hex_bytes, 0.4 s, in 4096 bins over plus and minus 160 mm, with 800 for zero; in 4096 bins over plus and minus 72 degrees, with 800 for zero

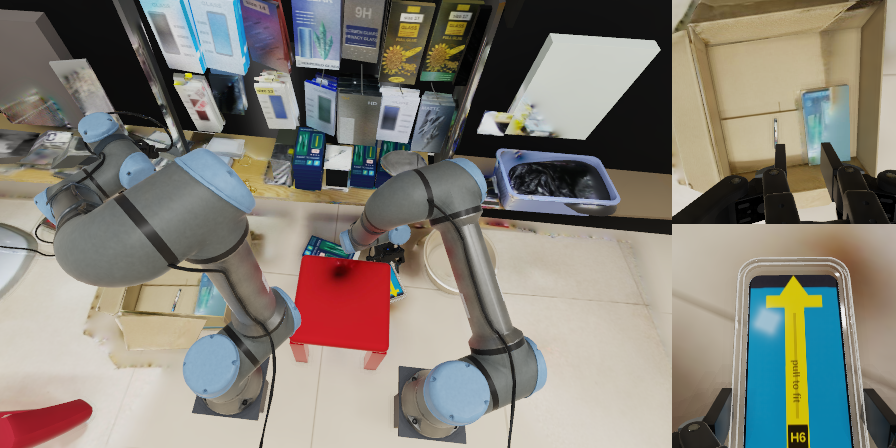R 230 1315 578, 15 87 -48, -95 0 -31, 83. L -501 896 600, 0 100 0, 100 0 -9, 26. Camera 1320, 2 85 52, 100 -3 0

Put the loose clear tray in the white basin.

88C803707800800800416800800800800800800B4A
